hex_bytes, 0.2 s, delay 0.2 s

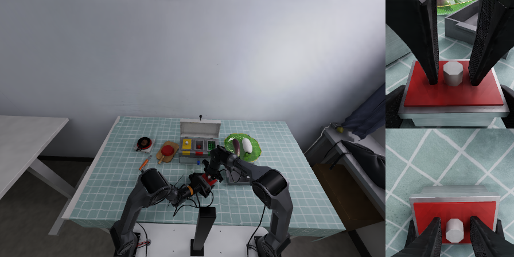R 117 803 409, -8 100 -1, 61 4 -79, 28. L 101 828 399, 73 37 57, 61 0 -79, 84. Camera 865, 2 71 70, 100 -2 0

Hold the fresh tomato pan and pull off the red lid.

8017F780280D802800F4D80080080080080080039C
